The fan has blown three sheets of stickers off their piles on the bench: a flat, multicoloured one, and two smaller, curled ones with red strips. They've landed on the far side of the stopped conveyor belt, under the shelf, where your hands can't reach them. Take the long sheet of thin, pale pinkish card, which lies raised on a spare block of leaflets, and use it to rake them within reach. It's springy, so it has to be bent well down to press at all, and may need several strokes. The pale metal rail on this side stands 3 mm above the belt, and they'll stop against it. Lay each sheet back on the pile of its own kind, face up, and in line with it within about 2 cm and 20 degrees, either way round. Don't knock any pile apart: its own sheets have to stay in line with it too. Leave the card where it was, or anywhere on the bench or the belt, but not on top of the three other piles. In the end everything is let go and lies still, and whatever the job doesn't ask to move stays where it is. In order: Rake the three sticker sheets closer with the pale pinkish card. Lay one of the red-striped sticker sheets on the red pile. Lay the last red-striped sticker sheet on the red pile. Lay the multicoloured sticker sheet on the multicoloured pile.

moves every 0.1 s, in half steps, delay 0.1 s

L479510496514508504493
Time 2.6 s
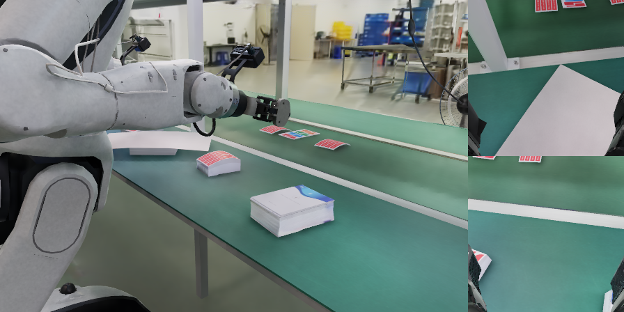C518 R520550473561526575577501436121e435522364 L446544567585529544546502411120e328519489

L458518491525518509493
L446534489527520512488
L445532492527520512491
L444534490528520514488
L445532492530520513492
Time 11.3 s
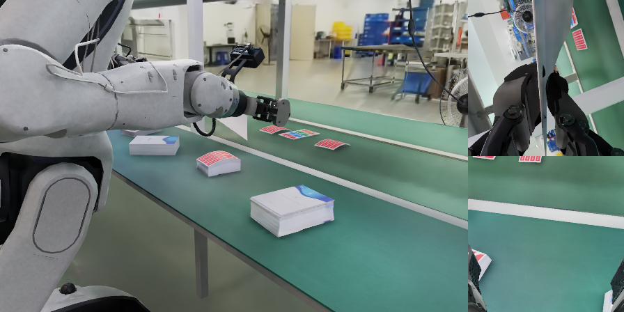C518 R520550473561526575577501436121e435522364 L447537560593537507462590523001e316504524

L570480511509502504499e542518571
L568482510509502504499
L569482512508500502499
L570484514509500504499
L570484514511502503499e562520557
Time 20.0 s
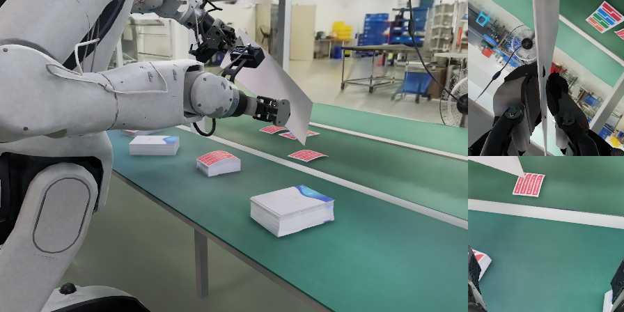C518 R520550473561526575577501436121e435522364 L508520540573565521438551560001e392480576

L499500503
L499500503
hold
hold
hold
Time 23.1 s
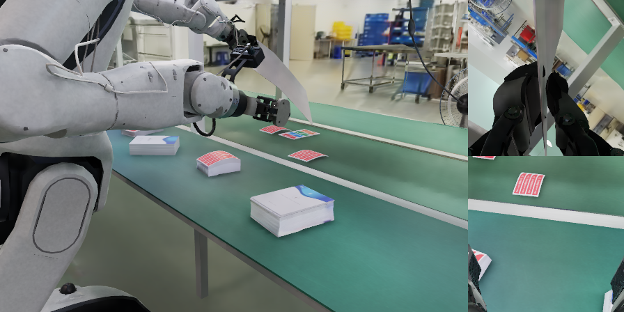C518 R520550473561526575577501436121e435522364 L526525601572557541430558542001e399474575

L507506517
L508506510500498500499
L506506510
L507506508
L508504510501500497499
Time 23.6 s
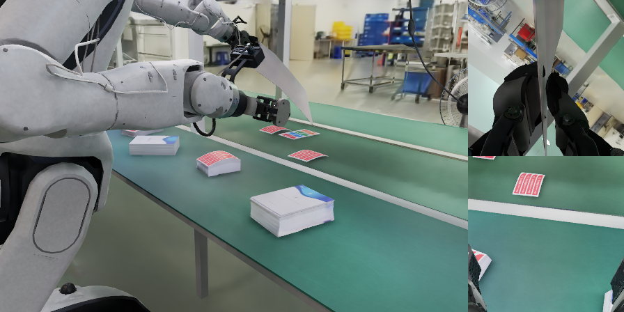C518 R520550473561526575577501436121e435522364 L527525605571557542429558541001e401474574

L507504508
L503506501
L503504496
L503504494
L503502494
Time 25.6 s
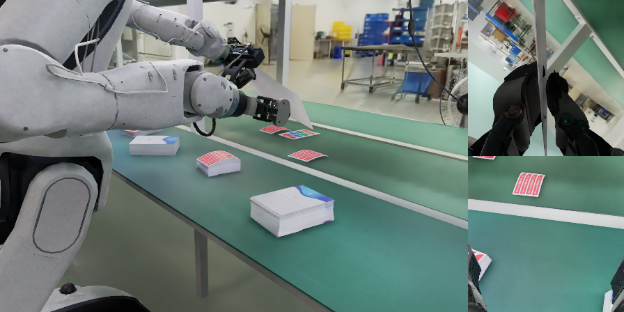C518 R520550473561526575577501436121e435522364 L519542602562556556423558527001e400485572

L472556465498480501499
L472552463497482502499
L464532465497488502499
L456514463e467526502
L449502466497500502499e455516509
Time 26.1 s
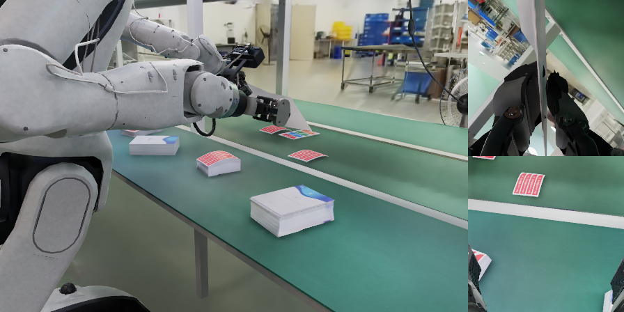C518 R520550473561526575577501436121e435522364 L511553594553556564420558515001e399494570

L446500468495500503499
L448496467496500505499
L446496468
L448496467497500502499
L445498467495500503499
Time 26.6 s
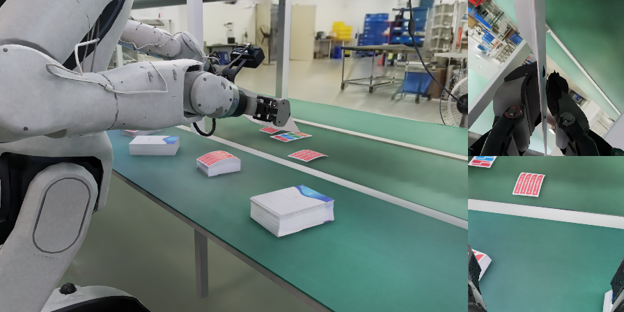C518 R520550473561526575577501436121e435522364 L498552586551559562419556514001e389495572

L458486478496506505499
L472474486497510504499
L508442514500520500499
L536418532500532500499
L555404550502532499499
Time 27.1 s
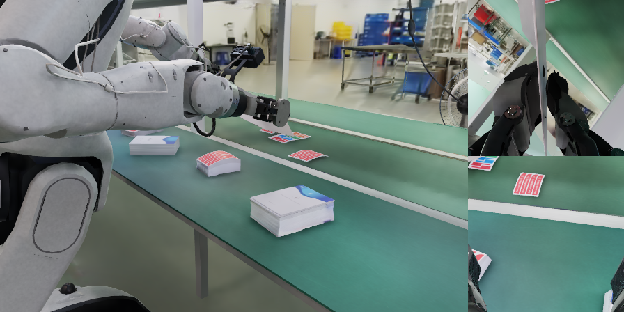C518 R520550473561526575577501436121e435522364 L494545582557563553419555522001e380490575

L564410549502532499499
L550404536503522498499
L532396528503512498499
L518432515502506499499
L505470513
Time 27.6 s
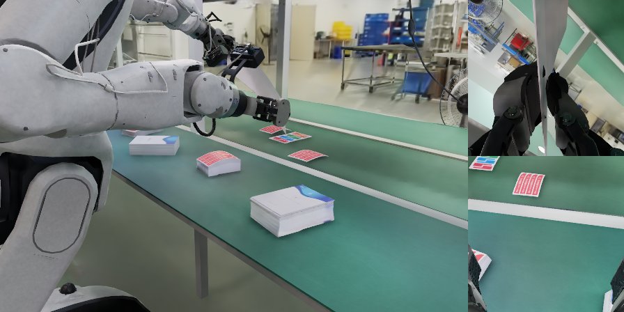C518 R520550473561526575577501436121e435522364 L506524588568562539426555540001e380476578

L496498505
L497498504
L497498504
hold
hold
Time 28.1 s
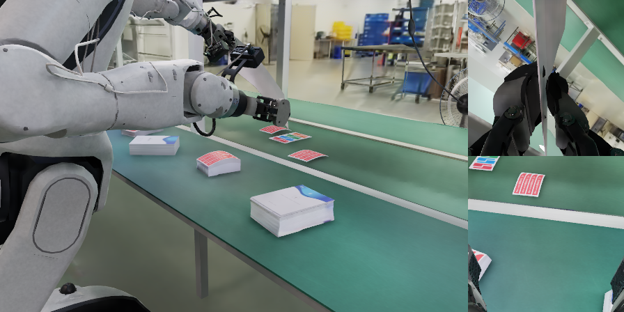C518 R520550473561526575577501436121e435522364 L506522589568562540427555540001e380475578

hold
hold
hold
hold
hold
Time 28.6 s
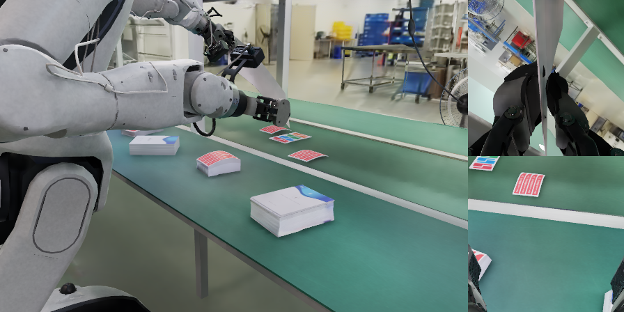C518 R520550473561526575577501436121e435522364 L506521590568562540426555540001e381475578

L527506503502502499499
L555512508506504499499
L571514509506506499499
L569514509506506499499
L554524511505504497499
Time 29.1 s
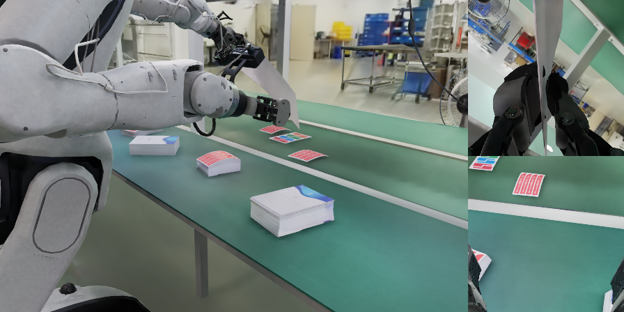C518 R520550473561526575577501436121e435522364 L516524591569560540428554544001e389476577

L540538505
L502554499498488505499
L472558490496476509499
L462556480494472510499
L461556476491472509499
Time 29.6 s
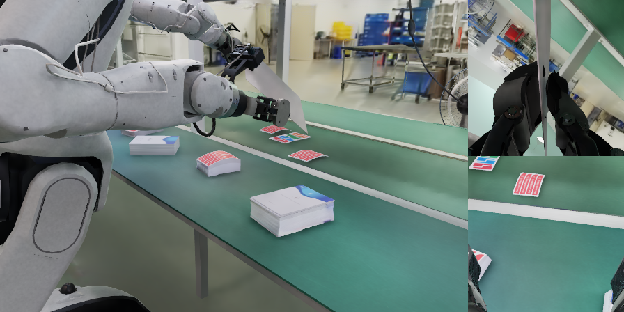C518 R520550473561526575577501436121e435522364 L518534593562562548422551535001e396481575

L467558473492474507499e514532488
L468562475494474506499e517530486
L462548473496482505499
L454536471494488506499
L444516474496496505499
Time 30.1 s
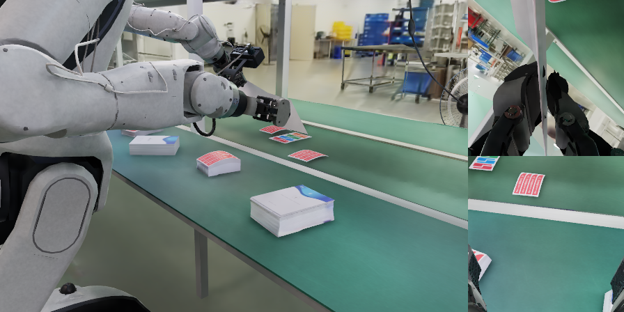C518 R520550473561526575577501436121e435522364 L508547589547568557413548514001e397489573

L437504473497500502499e457484517
L434500475497502502499e453474519
L436496476497504504499
L435496474
L435498474497502504499
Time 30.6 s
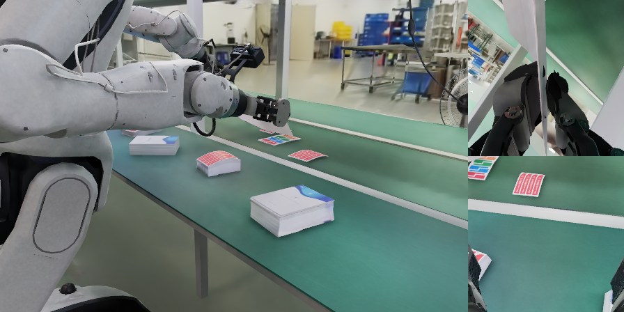C518 R520550473561526575577501436121e435522364 L492547583545571555412546512001e386486576

L434502472496502505499
L433500473e454478507
L452488479497508502499e458468507
L472472486498514501499
L514440504504524495499
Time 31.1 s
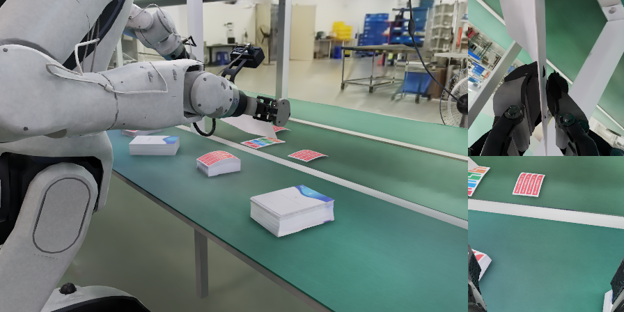C518 R520550473561526575577501436121e435522364 L477545577545574550411544515001e374481578

L547422510507532492499
L561422514508534489499
L561436512509534488499
L542430509507524492499e497454502
L527414508503514494499e494452501
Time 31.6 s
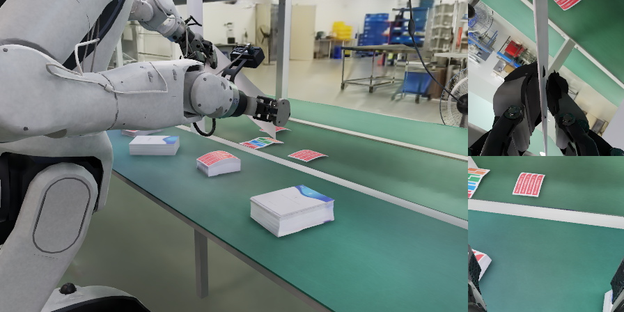C518 R520550473561526575577501436121e435522364 L488529577563568538423548542001e369473578

L517436506503508494499
L507476508
hold
hold
hold
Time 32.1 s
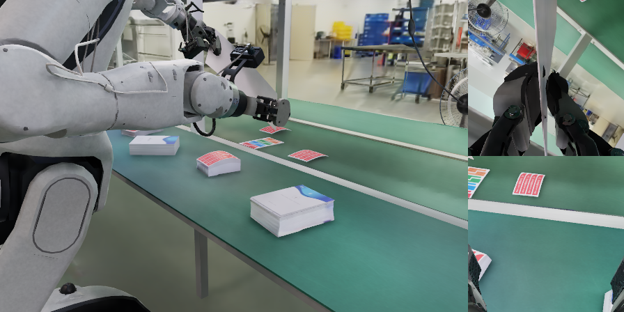C518 R520550473561526575577501436121e435522364 L491520577567566535427550546001e368467578

hold
hold
hold
hold
hold
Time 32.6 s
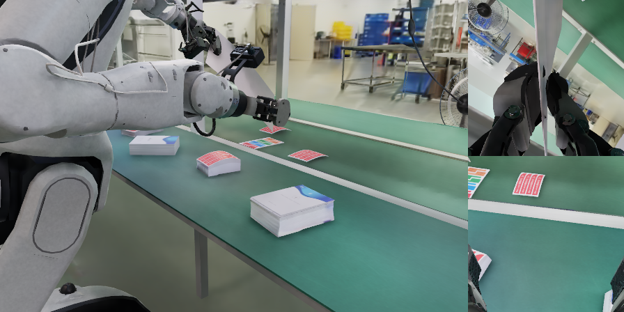C518 R520550473561526575577501436121e435522364 L491519578567565536427550546001e368467578

hold
hold
hold
hold
L512508500492488493499
L524516503483478486499
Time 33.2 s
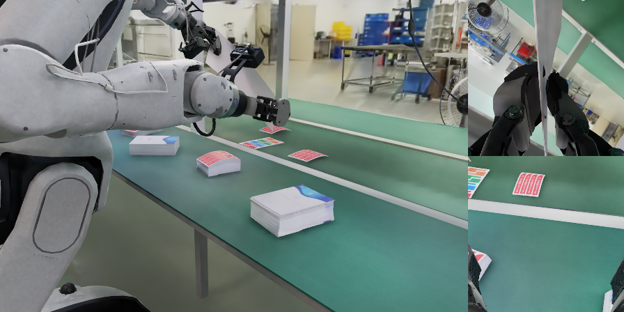C518 R520550473561526575577501436121e435522364 L491519578567565536426551544001e369468578

L530524497481476486499
L530524500480476484499
L530524500478476485499
L528524501478476485499
L530522500480476484499
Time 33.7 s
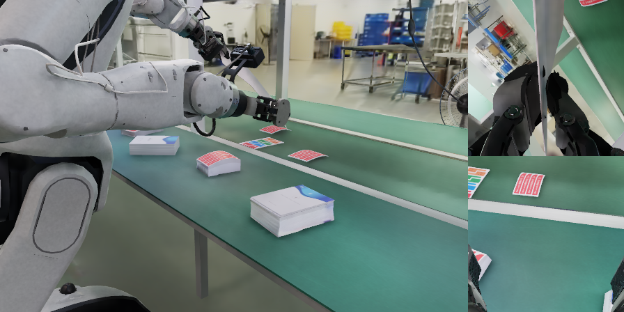C518 R520550473561526575577501436121e435522364 L498523581568562541428568517001e376475578

L530524500481476486499
L530520497480476484499
L529518498480476484499
L530518500478476485499
L530516500478476485499
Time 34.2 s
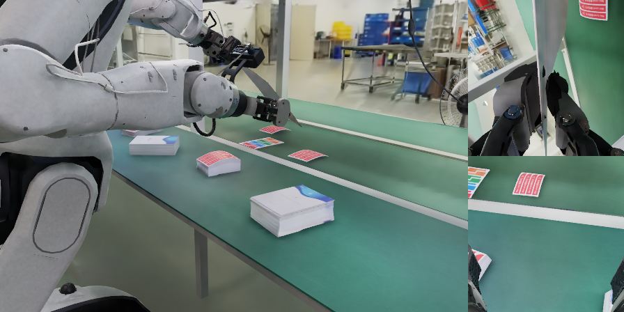C518 R520550473561526575577501436121e435522364 L505527583567559545439579488001e384482577

L530512500480476484499
L530510500480476484499
L529508498480476484499
L529506498478476485499
L530504497478476485499
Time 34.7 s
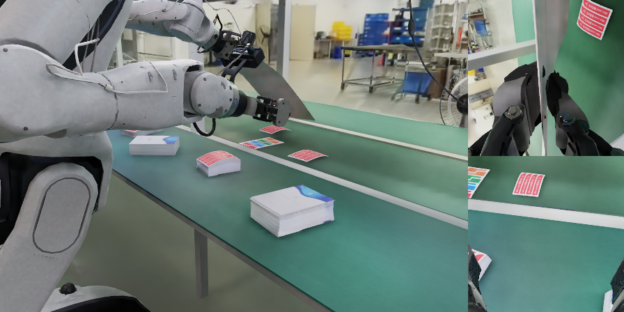C518 R520550473561526575577501436121e435522364 L512528585565557550458582461001e393488574

L530500501480474484499
L530500500480476484499
L530500500478476485499
L530498500478476485499
L531494499480476484499
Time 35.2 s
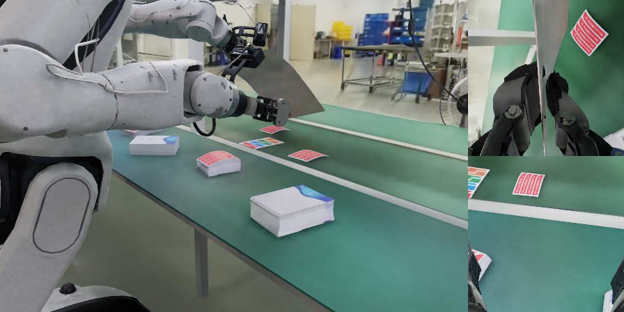C518 R520550473561526575577501436121e435522364 L519528587562557554482577439001e402493569

L519498496488486491499e523518480
L516500496489488492499e520516482
L515502498486484492499
L518500495485486490499
L511502496490492494499
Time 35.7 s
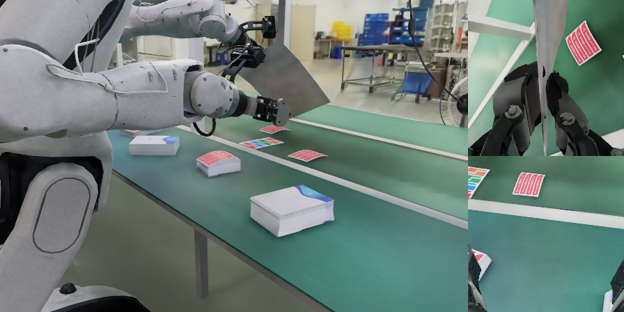C518 R520550473561526575577501436121e435522364 L523526588559558557500570429001e408496565

L510502497493492495499
L513500495490490494499
L515500494489490492499
L514498497489488492499
L511500496493492495499
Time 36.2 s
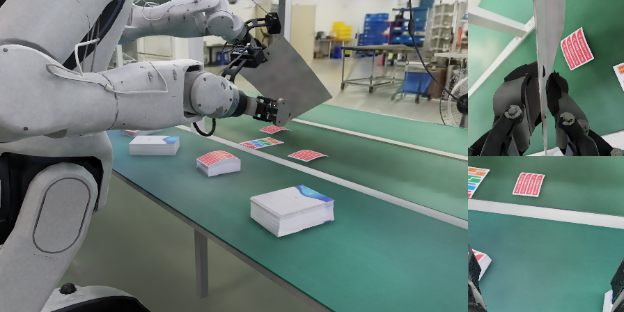C518 R520550473561526575577501436121e435522364 L526526589557558558511564424001e412497562

L506502494
L503502496
L502500495
L502500495
L502502495
L502502495
L501502497
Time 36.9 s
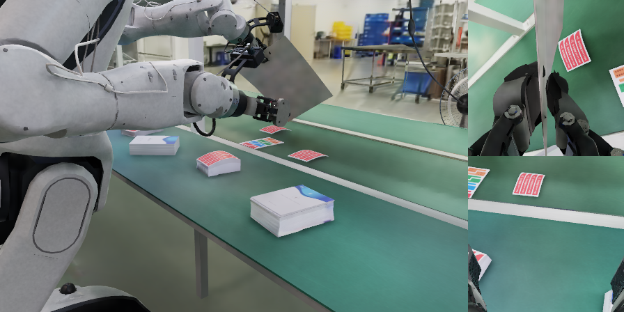C518 R520550473561526575577501436121e435522364 L526526588557559558514562423001e414497561

hold
hold
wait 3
L497526495499504503499
L496554489499506503499
L481566478497518506499
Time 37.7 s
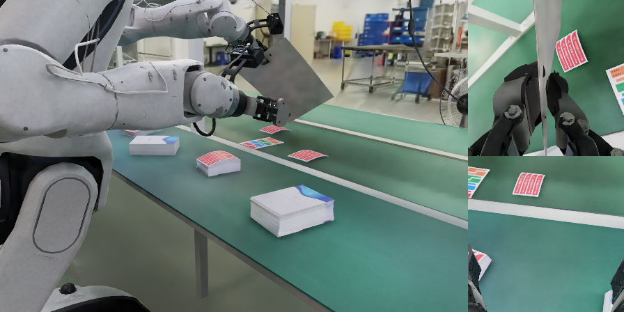C518 R520550473561526575577501436121e435522364 L527529587558559556512562422001e412498561

L470560471493530508499
L464554472493530508499
L467556473495528507499
L466556476497526506499
L462556477498524508499
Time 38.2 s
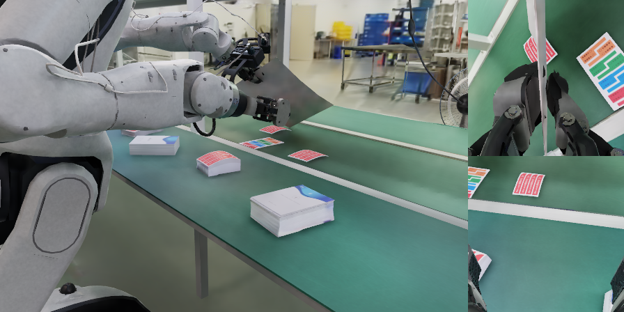C518 R520550473561526575577501436121e435522364 L521543579566565538489558419001e401503564

L454534475498516505499
L446514473498506505499e451514507
L444502469e453512506
L446500468499502503499
L444498469499504503499
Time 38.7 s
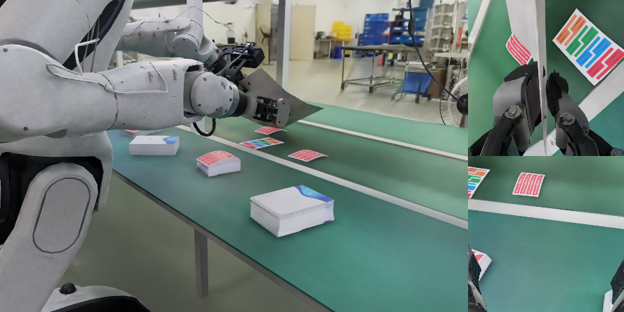C518 R520550473561526575577501436121e435522364 L510549571566568530479556420001e389506567

L444498469
L443500468497502504499
L443500468
L443500468499502503499
L443500468
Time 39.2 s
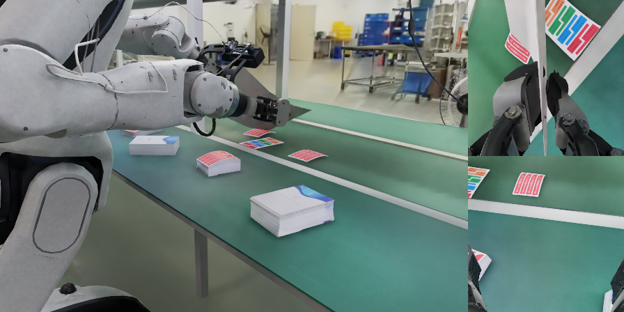C518 R520550473561526575577501436121e435522364 L496548563566570527476554419001e379505569

L441500469500502504499e457504497
L441502469e456504495
L444500469499502503499
L444500469
L444500469499502503499
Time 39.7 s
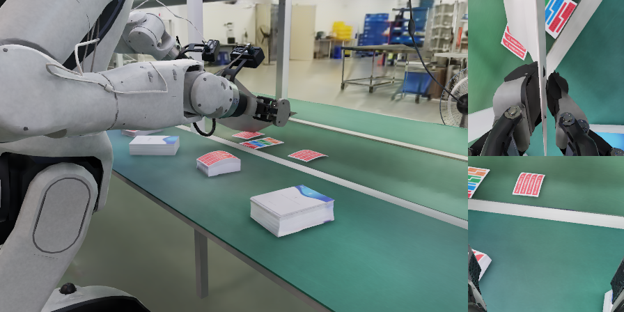C518 R520550473561526575577501436121e435522364 L482547555565572526473553420001e369504569

L442502466
L450494475
L458486482499496503499
L492456511503480496499
L525430532505468493499
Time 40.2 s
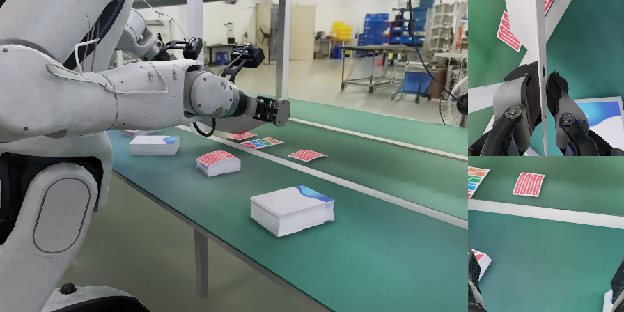C518 R520550473561526575577501436121e435522364 L471544549563573528475553419001e364501569

L540422544506466490499
L542430550507466487499
L530422541506474490499
L521406530509484495499e581294560
L512422530511490496499e546350534
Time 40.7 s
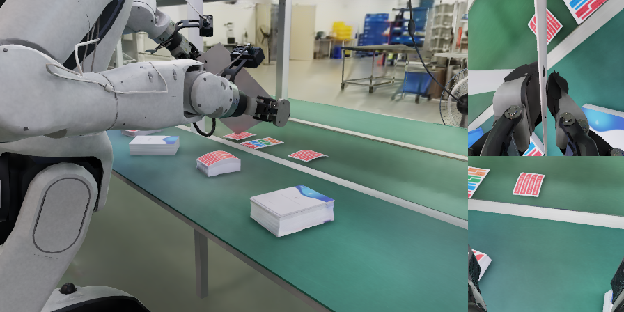C518 R520550473561526575577501436121e435522364 L477529557557569544500554416001e380493574

L507454526510496497499e516428512
L503486510
L498498505
L498498505
L498500505
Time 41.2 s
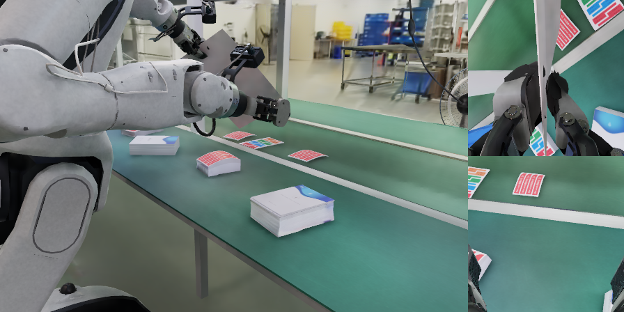C518 R520550473561526575577501436121e435522364 L478521560557566549503557418001e385477578

L500500504
L499498503
hold
hold
hold
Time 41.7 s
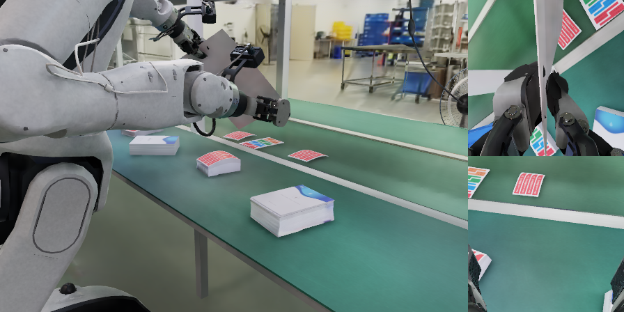C518 R520550473561526575577501436121e435522364 L478521560557566549504558418001e384476578

hold
R509508516497502504500 L481518504510510494499
R517514530496504505500 L463534507521522488499
R522514540496502505500 L444556506524524494499
R521516541496502505500 L443556504524524494499
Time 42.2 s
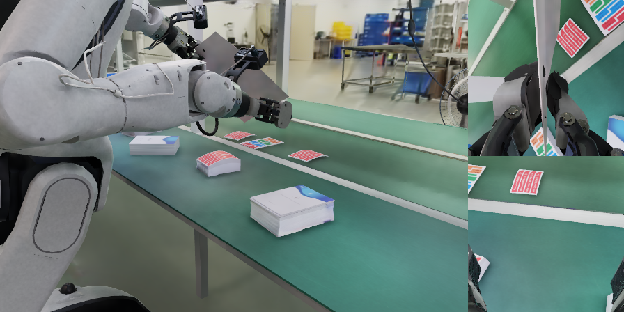C518 R522553476562529573576501435121e438526368 L474523562567556550500567425001e375478578

R522514540496504505500 L445556503522524495499
R521514541495504507500 L443556504522524495499
R522514540496504505495 L440552504522524495499e408508475
R522514540496502505495 L437552505521522497499e414502472
R521516541495502507500 L436548504518520499499
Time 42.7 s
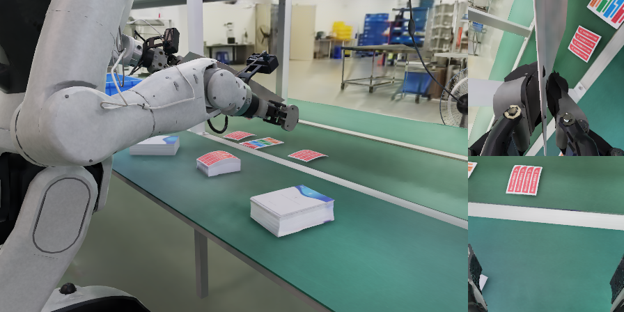C518 R528557486563536569574501432118e445535378 L463532562583537542491583444001e353479574

R522512540496504505500 L435544502518520499499
R521514541496504505500 L434536500519520501499
R521516541495504507500 L433534498518520504499
R521514541495504507500 L433528494517520502499
R522514543496502505500 L431524495516518505499
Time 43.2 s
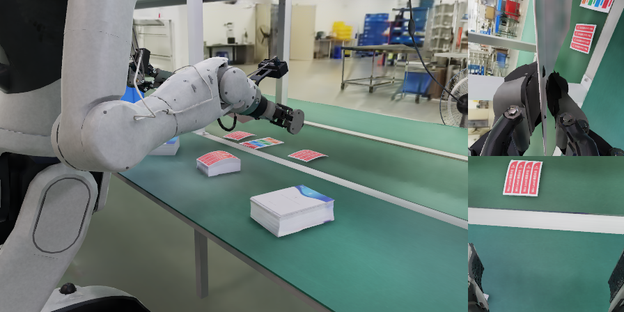C518 R533562495563544564571502430116e452541391 L448540560591529530483591463001e337474567

R521516541496502505500 L428524494516518505499
R522516540494504506500 L429522491516520505499
R522514540494504506495 L429522491516518507499
R521514541496504505495 L430520493517518506499
R521516541496504505500 L429520491516520505499
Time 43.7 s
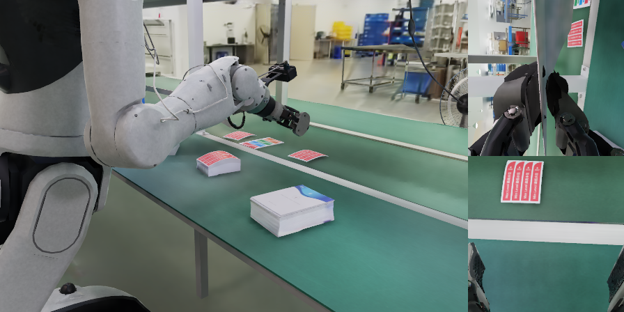C518 R538566505562550560569502427113e459544403 L431544556594528517475595481001e328467560

R521516541495502507500 L429520491516520505499
R522514540495502507500 L432522492516518505499
R522514540494504506500 L436526492515516506499
R520516539494504506500 L444534494511514508499
R519516542494502506500 L451538495508512507499
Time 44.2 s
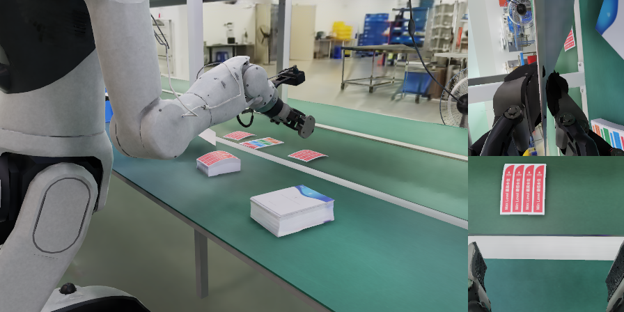C518 R544571514561557555566502425112e465544416 L415549553595530504470595500001e324463556

R521516541494504506495 L460548495506508506499
R521516541494504506495 L468556495504506507499
R520516539495502507500 L476564495501504506499
R521514538495502507500 L480568497499502507499
R522514540496504505500 L483570494499502507499
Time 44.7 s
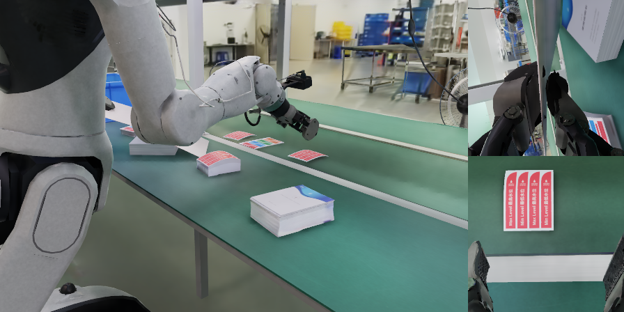C518 R548575523559563550564502423107e471541428 L407562553593536501464593507001e328469561

R522514540496504505500 L481570495498502505499
R520516539494504506500 L487568493
R519512535494504506500 L488564495
R514506524 L488548495
R514506524497502504500 L486536496497498499516e479536475
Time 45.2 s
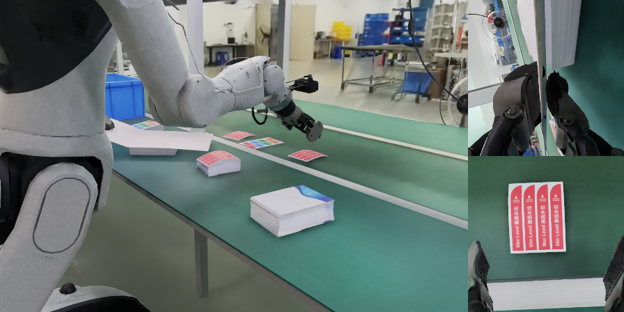C518 R553579532557568545561501421107e477536440 L406577553592539500461592508001e332480563

R514512524496502505500 L487528498498498501516
R514508524497502504500 L492520498498498501512
R510504513 L497510499
R509504511499502503495 L498508497498498501518
R507504512499502503495 L499508498498500501518
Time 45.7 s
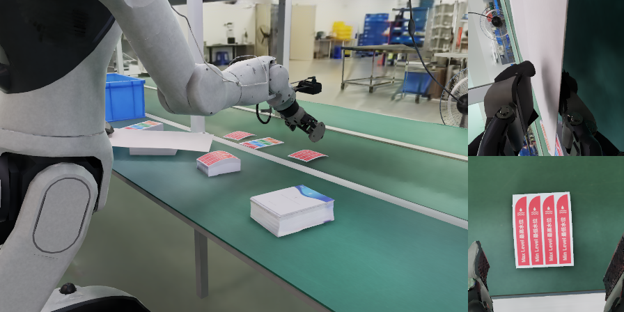C518 R556582537556571543560500420106e480531447 L404582552592539500461592507020e329485559

R508502514 L501510497500500500511
R507504512498502501500 L500508500
R507506512 L502508499
R508504514497502504500 L499508498
R505502509 L501504497
